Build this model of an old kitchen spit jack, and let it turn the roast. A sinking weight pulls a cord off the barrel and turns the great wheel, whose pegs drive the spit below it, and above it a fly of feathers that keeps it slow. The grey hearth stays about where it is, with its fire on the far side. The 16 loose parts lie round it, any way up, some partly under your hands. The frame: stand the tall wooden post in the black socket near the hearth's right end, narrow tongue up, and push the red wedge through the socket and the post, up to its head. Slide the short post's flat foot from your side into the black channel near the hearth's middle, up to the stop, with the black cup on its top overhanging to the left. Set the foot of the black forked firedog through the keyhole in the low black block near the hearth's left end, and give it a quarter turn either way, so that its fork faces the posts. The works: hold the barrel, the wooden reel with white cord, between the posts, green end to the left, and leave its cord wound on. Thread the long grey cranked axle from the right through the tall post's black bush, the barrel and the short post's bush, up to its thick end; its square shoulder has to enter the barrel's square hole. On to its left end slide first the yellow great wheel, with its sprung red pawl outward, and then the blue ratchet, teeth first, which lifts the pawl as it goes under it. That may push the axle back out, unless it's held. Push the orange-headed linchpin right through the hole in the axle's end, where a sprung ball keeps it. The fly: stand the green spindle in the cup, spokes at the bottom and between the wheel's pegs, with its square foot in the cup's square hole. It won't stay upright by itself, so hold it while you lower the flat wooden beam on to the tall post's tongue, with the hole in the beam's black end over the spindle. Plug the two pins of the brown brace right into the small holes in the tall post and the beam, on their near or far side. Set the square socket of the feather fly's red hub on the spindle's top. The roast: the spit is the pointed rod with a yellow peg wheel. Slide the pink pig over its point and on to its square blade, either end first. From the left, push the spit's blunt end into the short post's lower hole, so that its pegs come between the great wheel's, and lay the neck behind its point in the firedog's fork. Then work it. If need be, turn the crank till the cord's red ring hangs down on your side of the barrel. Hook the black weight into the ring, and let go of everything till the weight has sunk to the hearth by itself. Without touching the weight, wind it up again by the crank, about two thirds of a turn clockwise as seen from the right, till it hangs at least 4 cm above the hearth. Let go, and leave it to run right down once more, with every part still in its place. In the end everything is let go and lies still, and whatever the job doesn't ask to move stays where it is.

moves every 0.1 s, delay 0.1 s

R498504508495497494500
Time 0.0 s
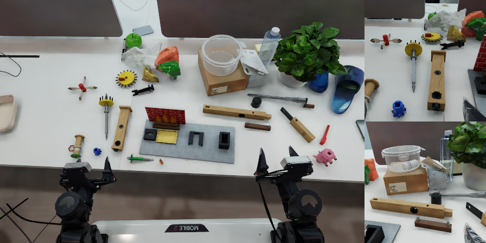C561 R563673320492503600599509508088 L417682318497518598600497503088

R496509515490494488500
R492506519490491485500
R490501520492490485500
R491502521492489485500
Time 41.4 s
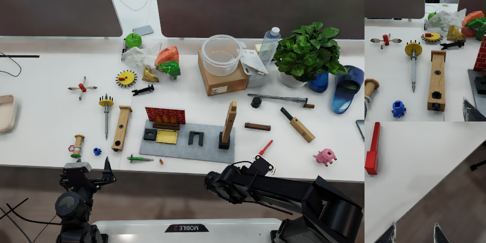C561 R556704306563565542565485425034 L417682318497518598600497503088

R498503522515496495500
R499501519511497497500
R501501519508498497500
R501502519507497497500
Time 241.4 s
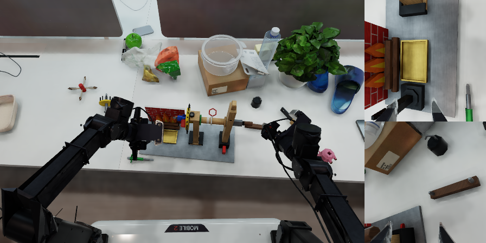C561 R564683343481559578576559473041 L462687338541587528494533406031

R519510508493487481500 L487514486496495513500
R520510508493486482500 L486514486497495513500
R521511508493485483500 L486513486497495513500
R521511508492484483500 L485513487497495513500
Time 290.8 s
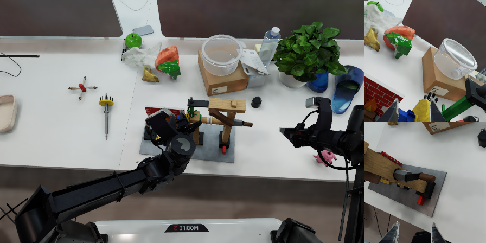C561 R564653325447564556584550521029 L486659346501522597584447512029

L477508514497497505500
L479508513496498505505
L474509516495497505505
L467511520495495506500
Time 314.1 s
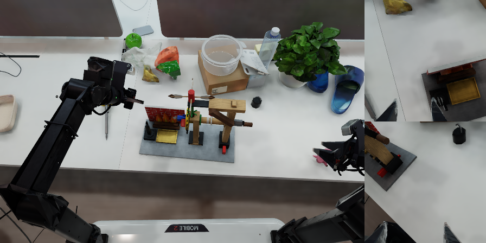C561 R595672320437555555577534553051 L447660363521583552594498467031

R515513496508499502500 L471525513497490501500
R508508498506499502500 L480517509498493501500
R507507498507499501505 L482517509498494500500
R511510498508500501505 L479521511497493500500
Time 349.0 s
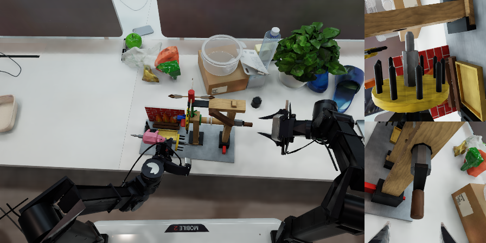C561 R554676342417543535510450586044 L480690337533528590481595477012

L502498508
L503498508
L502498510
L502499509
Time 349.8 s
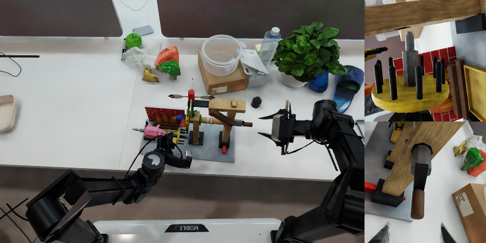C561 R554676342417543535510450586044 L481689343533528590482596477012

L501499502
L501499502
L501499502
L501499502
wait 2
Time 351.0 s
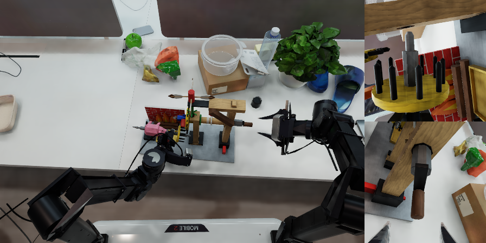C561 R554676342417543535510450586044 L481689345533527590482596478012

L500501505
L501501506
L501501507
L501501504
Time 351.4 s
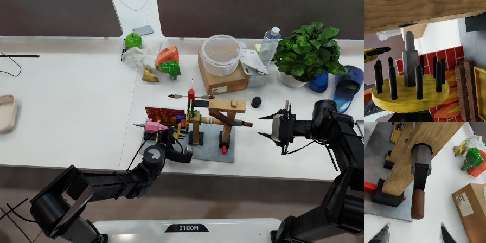C561 R554676342417543535510450586044 L482688347533527590482596478012

L501502504
L501502506499500500490
L501502507
L500502504
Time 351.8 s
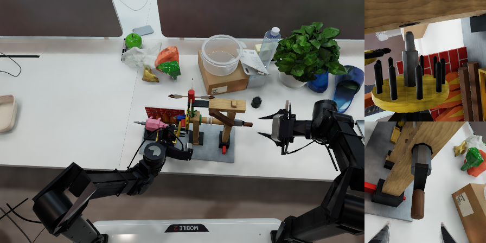C561 R554676342417543535510450586044 L482689350533527590482596478012

L501504503499500496490
L502506503499500492490
L503504503499500491490
L502500502499500494490
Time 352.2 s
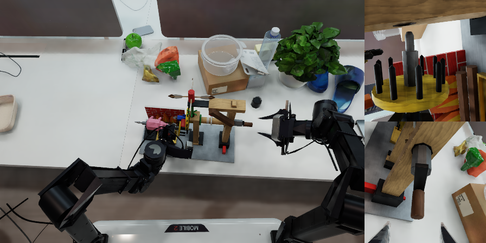C561 R554676342417543535510450586044 L482690351534526590486596477012

L501500500500500497490
L500500500
hold
hold
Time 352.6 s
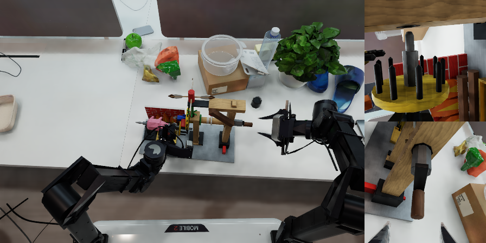C561 R554676342417543535510450586044 L483690352535525590490597477012

hold
hold
hold
L500501500499500499490
L501501500
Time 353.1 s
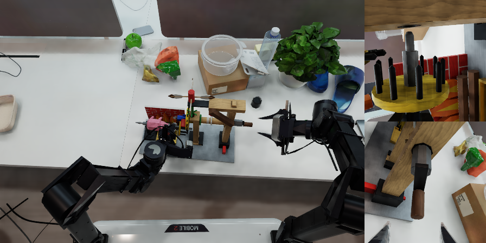C561 R554676342417543535510450586044 L483690352535525590490597477012

L501502500499501499490
L503501499
L506501499
L508500499
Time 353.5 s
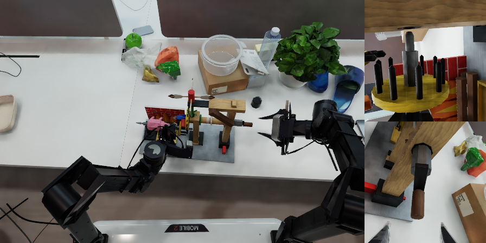C561 R554676342417543535510450586044 L483691351536525590491597476012

L508500499
L508500499
L509500498
L507500499
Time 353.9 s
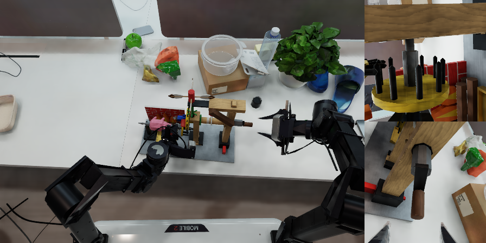C561 R554676342417543535510450586044 L485691351536525590491597477012

L504500499
L502500500
L502499500
hold
L502500499
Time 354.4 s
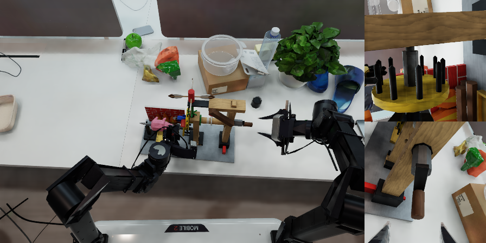C561 R554676342417543535510450586044 L486691351536525590491597476012

hold
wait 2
L501501500500500498490
L500501500500500497490
L500501501500500496490
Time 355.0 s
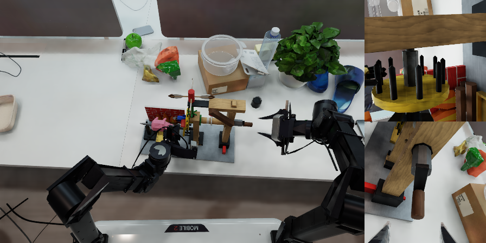C561 R554676342417543535510450586044 L487691351536525590492597476012

L499502501500500496490
L498502501500500496490
L497502501500500496490
L497501501
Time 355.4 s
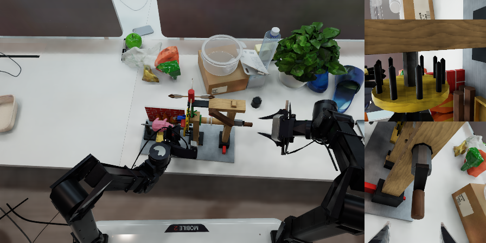C561 R554676342417543535510450586044 L487692351538524589496597476012

L497501501
L497501501
L497501501
L497501501
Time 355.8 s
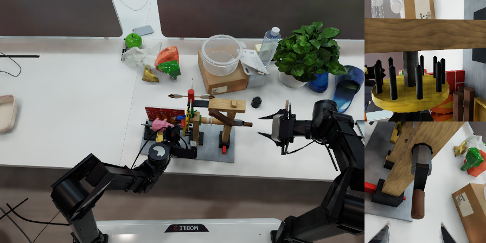C561 R554676342417543535510450586044 L487692351539523589497597476012

L498501501
L498501501
hold
hold
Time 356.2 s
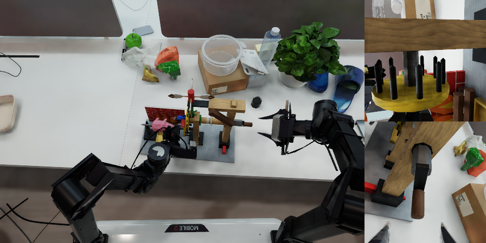C561 R554676342417543535510450586044 L487692351539523589498597476012

L499501500499499500514
L499500500499499500514
L499501500500499501511
hold
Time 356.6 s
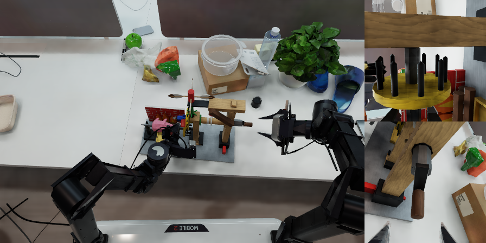C561 R554676342417543535510450586044 L486692351538523590500597476024

hold
hold
hold
hold
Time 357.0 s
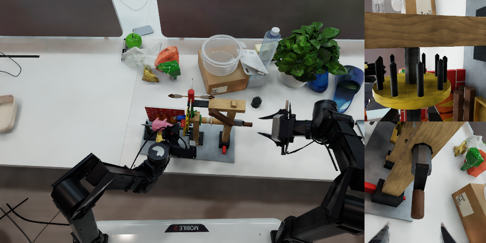C561 R554676342417543535510450586044 L487692351538523590499597476025

hold
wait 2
L494497487
L488494474
L486490468
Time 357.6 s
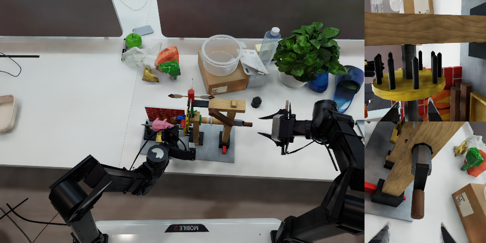C561 R554676342417543535510450586044 L485692348538523590497597476025

L485490468
L479480482492500496500
L474469497484500493500
L472470504479500491500
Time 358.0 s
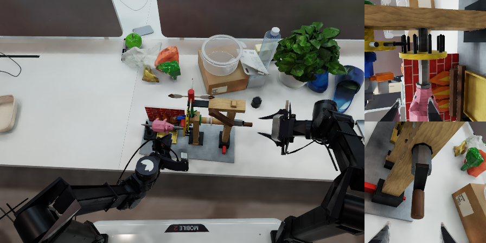C561 R554676342417543535510450586044 L478684339538525589500596473025

L476481500476501492500
L478489498476501492500
L479488499477500490500
L479488499478499489500
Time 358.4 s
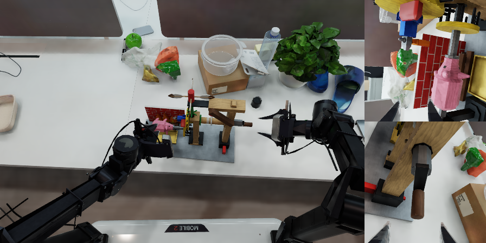C561 R554676342417543535510450586044 L468673341541542581512586450025

L480487499479498488500
L482488499480497487500
L483488499480497486500
L483489498481497486500
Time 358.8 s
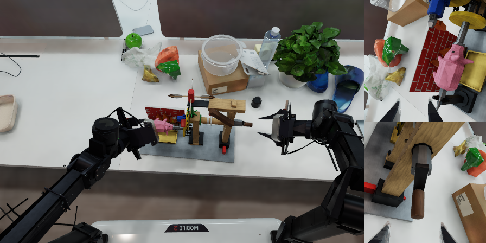C561 R554676342417543535510450586044 L460667342544553572527569433025

L484490499481497486500
L485492499481496485500
L485491499482496484500
L485492498482495484500
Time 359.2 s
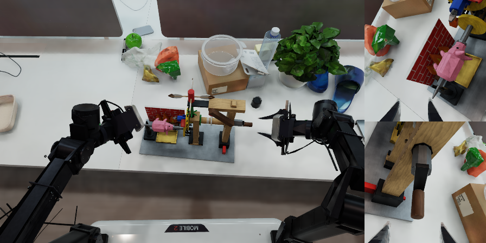C561 R554676342417543535510450586044 L453662343549560563542547423025

L485491498483495483500
L487493498484495483500
L487493499484495483500
L488493499484495482500
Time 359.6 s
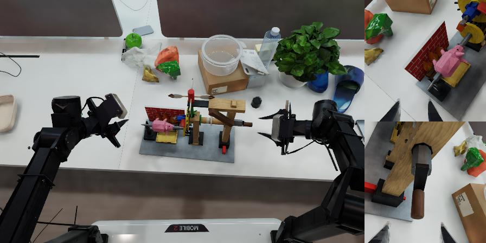C561 R554676342417543535510450586044 L446659343556561557556522420025

L487493499485495482500
L494496498490497487500
L495497498492498488500
L494496499492497488500
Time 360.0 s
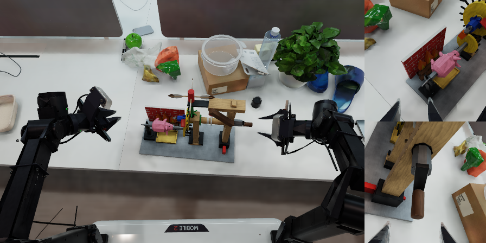C561 R554676342417543535510450586044 L441657344562558552564501423025

L493496500491497488500
L498496499494499491500
L498497498495499492500
L497497499495498491500
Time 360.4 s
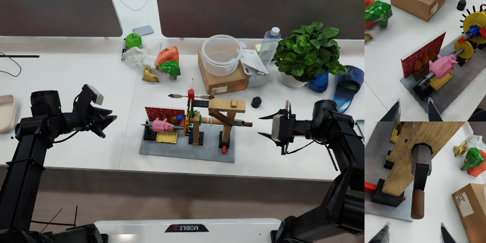C561 R554676342417543535510450586044 L438657344566556550567488426025

L495498500494497490500
L495498500494498490500
L497497499495499491500
L500497498497500494500
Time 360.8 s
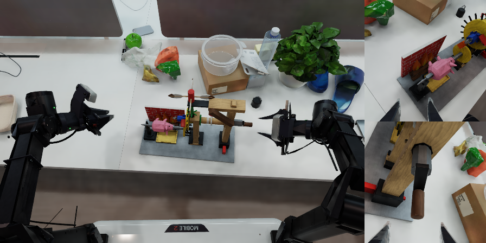C561 R554676342417543535510450586044 L435657344568553550568478431025

L502496498499500496500
L502497499500501497500
L502497499
L502497498
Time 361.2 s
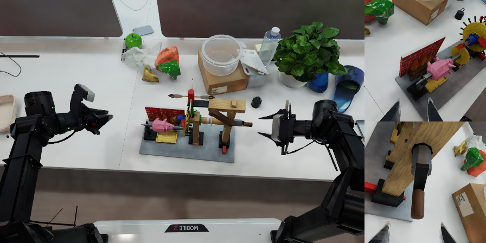C561 R554676342417543535510450586044 L435657344569552550568475431025

L502498499
hold
hold
hold
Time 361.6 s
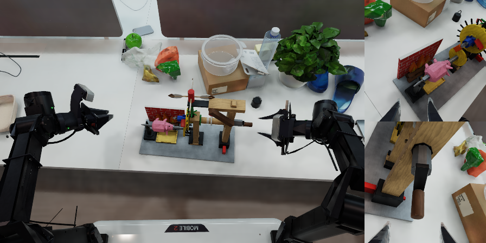C561 R554676342417543535510450586044 L435656344570551550567474431025

R492504503
R486507505
R485506507
R490505508
